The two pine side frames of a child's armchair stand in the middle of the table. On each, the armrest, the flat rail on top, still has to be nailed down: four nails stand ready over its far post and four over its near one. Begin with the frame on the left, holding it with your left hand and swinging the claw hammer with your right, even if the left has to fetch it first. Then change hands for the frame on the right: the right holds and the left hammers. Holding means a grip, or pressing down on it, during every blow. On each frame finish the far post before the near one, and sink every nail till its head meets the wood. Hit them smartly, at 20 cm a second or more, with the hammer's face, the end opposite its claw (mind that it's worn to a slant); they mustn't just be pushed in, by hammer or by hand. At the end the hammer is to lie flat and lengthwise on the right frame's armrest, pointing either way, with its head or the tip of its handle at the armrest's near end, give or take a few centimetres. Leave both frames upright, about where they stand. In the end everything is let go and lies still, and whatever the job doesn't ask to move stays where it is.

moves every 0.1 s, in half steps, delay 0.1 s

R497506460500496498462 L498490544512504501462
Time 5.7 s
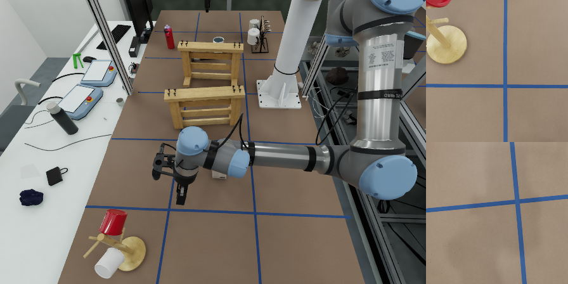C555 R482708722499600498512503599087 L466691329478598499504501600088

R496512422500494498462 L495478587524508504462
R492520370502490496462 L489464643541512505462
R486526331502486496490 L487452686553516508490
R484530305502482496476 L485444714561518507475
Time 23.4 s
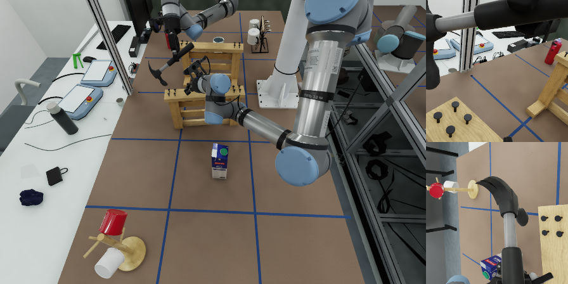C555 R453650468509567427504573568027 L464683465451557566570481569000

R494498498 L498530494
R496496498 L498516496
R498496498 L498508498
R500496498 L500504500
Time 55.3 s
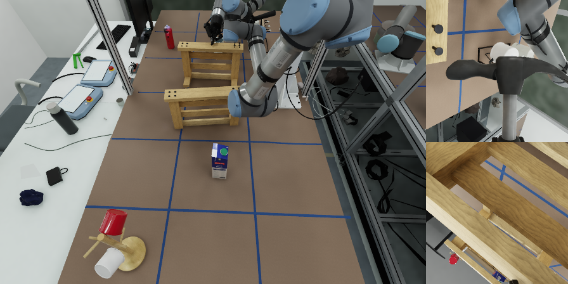C555 R492690570482543411580559512000 L553659575548556568488428568025

R502510502 L502438500
R502510502 L474362500
R502510502 L444350502
R502510502 L446392504
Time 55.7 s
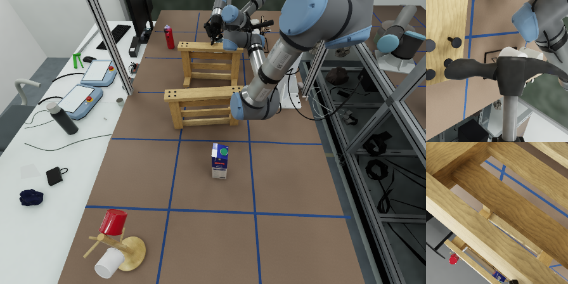C555 R492690570482543411580559512000 L552665576548556568488428568026

R502512502 L456442504
R502510502 L472616502
R502510502 L484776501
R502510502 L492628501
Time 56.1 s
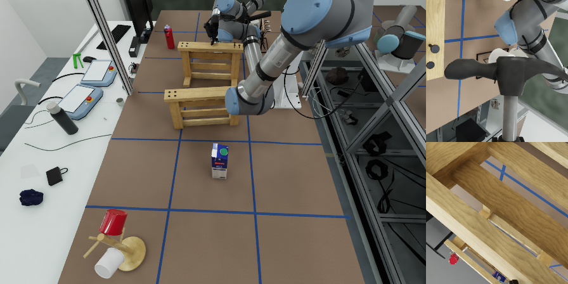C555 R492690570482543411580559512000 L546659576548556568488427568026

R502510502 L498436496
R502510502 L529360462
R502510502 L557350429
R502510502 L555390435
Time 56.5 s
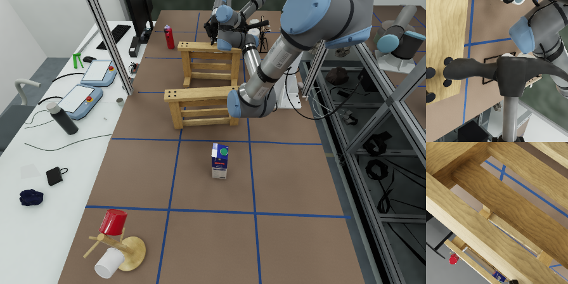C555 R492690570482543411580559512000 L546665576548556568488428568026

R502510502 L544444446
R502510502 L528620468
R502510502 L515778483
R502512502 L507630491
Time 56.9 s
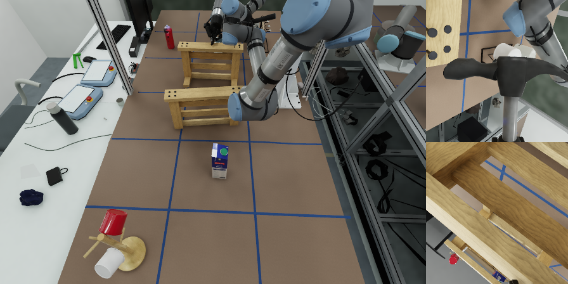C555 R492690570482543411580559512000 L552659569548556568488427568026

R502510502 L506436494
R502510502 L476362496
R502510502 L446348500
R502510502 L446392502
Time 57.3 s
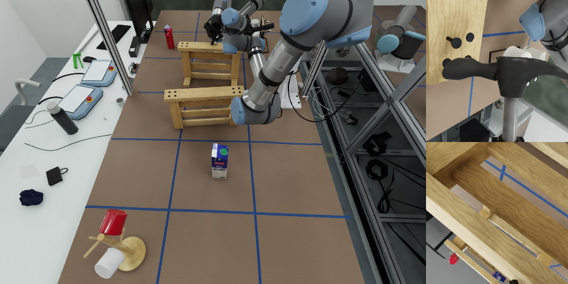C555 R492690570482543411580559512000 L551665569548556568488428568026

R502510502 L456442504
R502510502 L472616502
R502510502 L484776501
R502510502 L492628501
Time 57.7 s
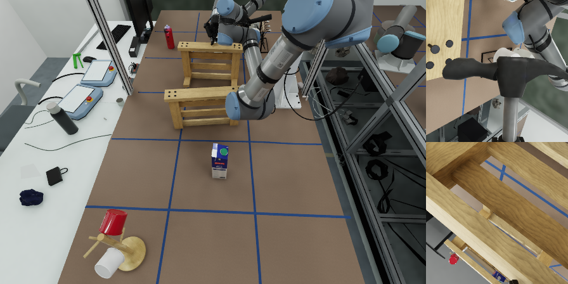C555 R492690570482543411580559512000 L546660569548556568488427568026

R502510502 L500436498
R502510502 L533360467
R502510502 L563346441
R502510502 L562390443
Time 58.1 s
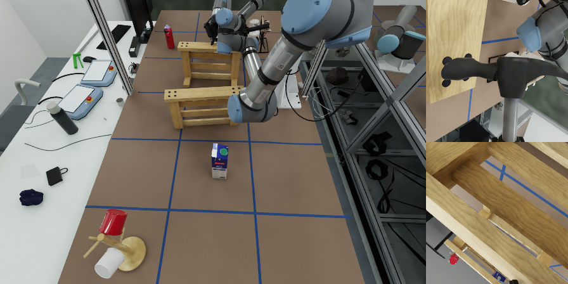C555 R492690570482543411580559512000 L546665569548556568488428568026

R502510502 L548442454
R502510502 L530474472
R502512502 L515488485
R502510502 L507494493
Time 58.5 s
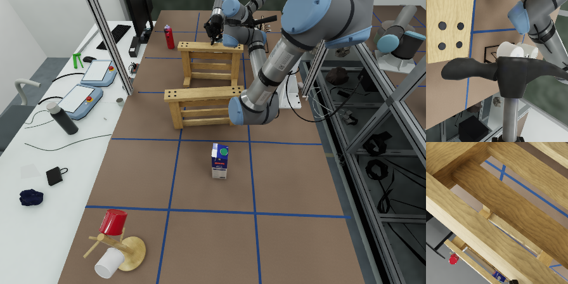C555 R492690570482543411580559512000 L552655563548556568488427568026

R502510502 L504496498
R502510502
R502510502
R502510502
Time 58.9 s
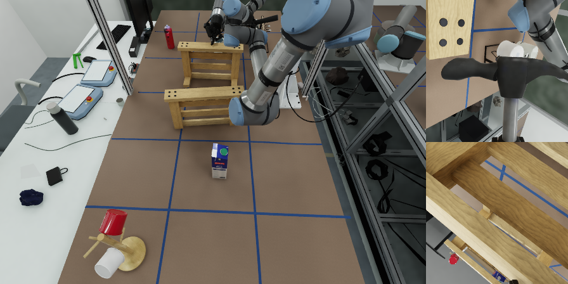C555 R492690570482543411580559512000 L553655562548556568488427568026

R502510502
R502510502
R503480516 L465524509485492507490
R505450532 L429546518469484517490
R492446577508500505540 L382574528444478531490
R475446616513500513540 L346594532427476540490
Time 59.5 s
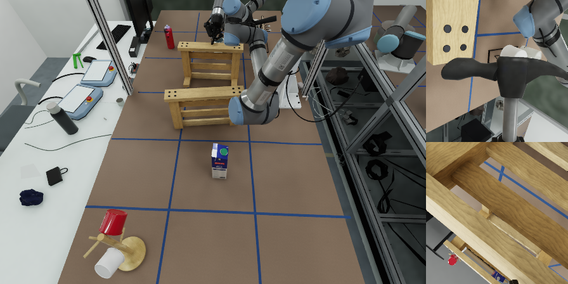C555 R493688571482544412580558513000 L550657564544561566488431571026

R462462648518500521540 L326606534411480545490
R451476668520500524540 L318612531401486546490
R451484668520500524530 L328606526401496542490
R453488662520500522515 L337596521403504536490
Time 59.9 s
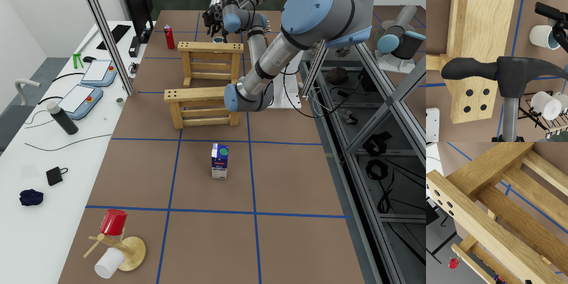C555 R488683587479548415576563516034 L530670569526586545491456589026

R457492644518500521500 L363578517412508527490
R464494625515500517500 L383564513421510520490
R475496588511500511500 L418540509445508512490
R485498557509500507500 L448524504465506509490
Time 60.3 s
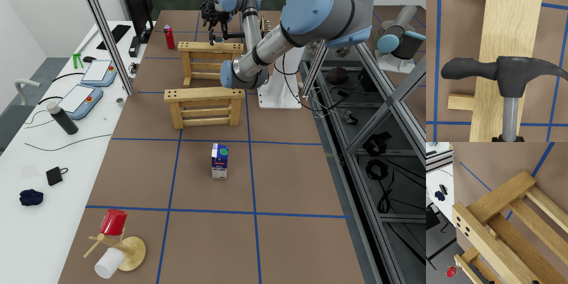C555 R483681605475552418570568521043 L513681572514599509496491600026

R491500533504500504500 L474512502480504504490
R495502516 L488504501490502503490
R497502508 L494502500
R498502506
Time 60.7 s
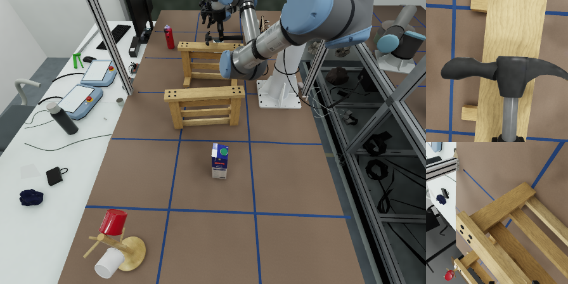C555 R482681610473553420569569523043 L508683572512599498498503600026

hold
hold
hold
hold
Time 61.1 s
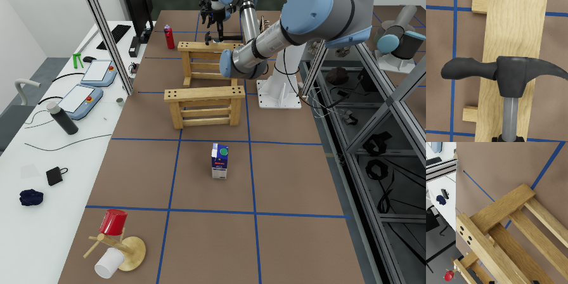C555 R481681610473553420569569523043 L508683572511599497498504600026

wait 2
L502512498496500500490
L502526496490500501490
L500536496488500501490
L500542494488500501490
L500536496492502501490
L500532498494502500490
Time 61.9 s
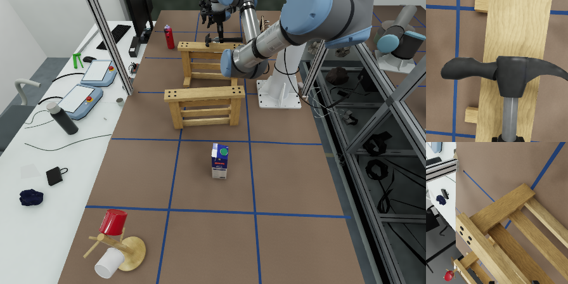C555 R481681610473553420569569523043 L508687572511599493498507600026

L500524500
L498518500
L498512500498500500521
L498510498498500500521
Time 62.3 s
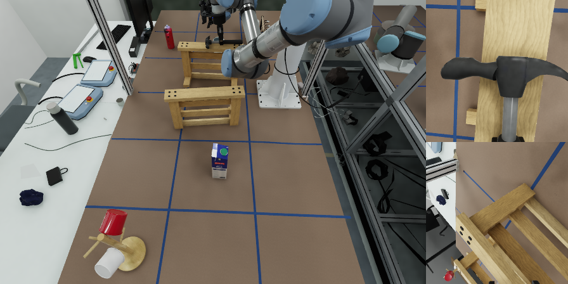C555 R482681610473553420569569523043 L508690572511599491499509600026

L498506498500500500521
L500502498500500500521
L500500498500500500516
L500498498
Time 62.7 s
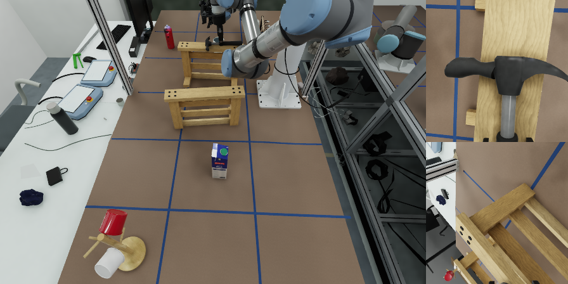C555 R482681610473553420569569523043 L508690572511599491499509600045

L498472498
L498446498
L494402500
L492362505
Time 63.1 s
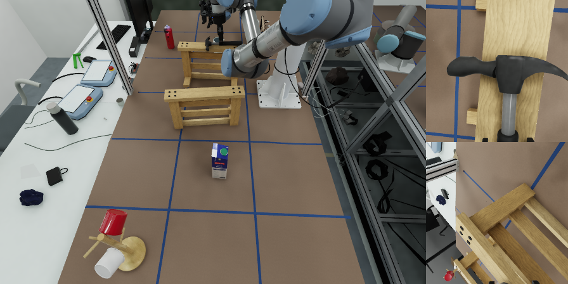C555 R482681610473553420569569523043 L508688572511599491499509600046

L491348507
L491342507
L492380505
L494418502
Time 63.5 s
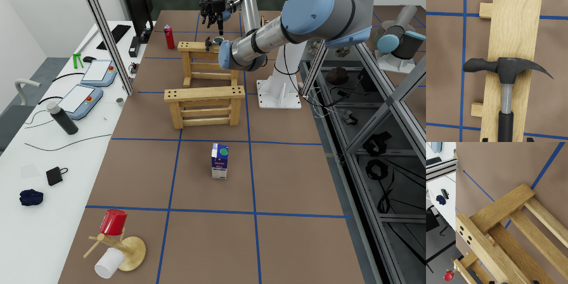C555 R482681610473553420569569523043 L507671572511599491499509600046

L496452500
L498474498
L498488498
hold
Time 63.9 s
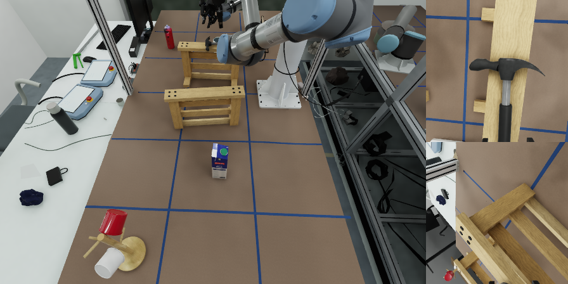C555 R482681610473553420569569523043 L506663573511599491499509600046

L500506500
L500508500
L502510500
L500510500
L502508500
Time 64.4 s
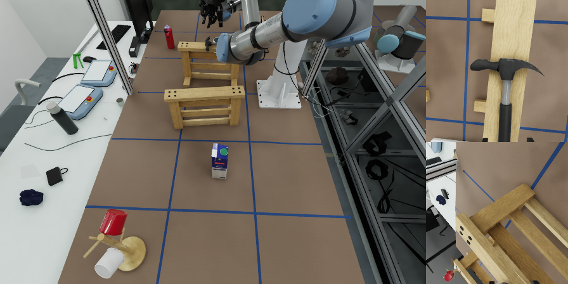C555 R482681610473553420569569523043 L506662573511599491499509600046

L502508500
L502504500
hold
hold
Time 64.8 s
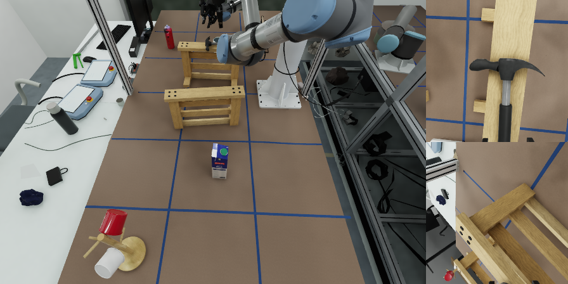C555 R482681610473553420569569523043 L506663573511599491499509600046

hold
hold
hold
hold
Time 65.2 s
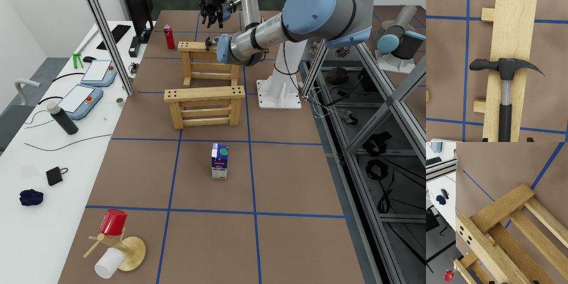C555 R482681610473553420569569523043 L506663573511599491499509600046

hold
hold
hold
hold
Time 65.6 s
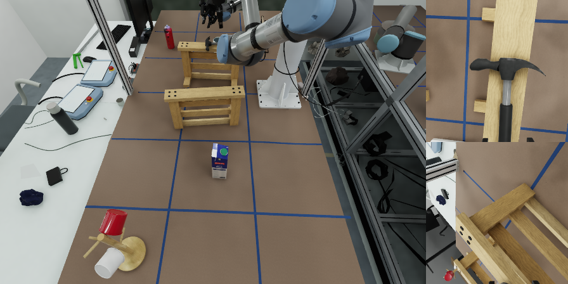C555 R482681610473553420569569523043 L506664573511599491499509600046

hold
hold
hold
hold
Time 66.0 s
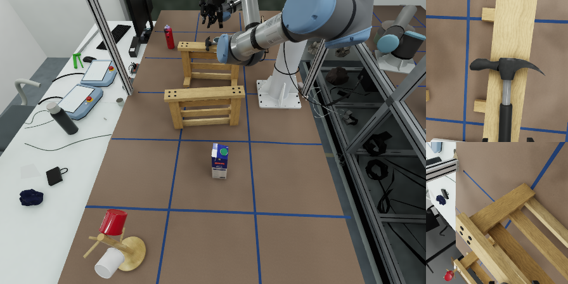C555 R482681610473553420569569523043 L506663573511599491499509600046

done
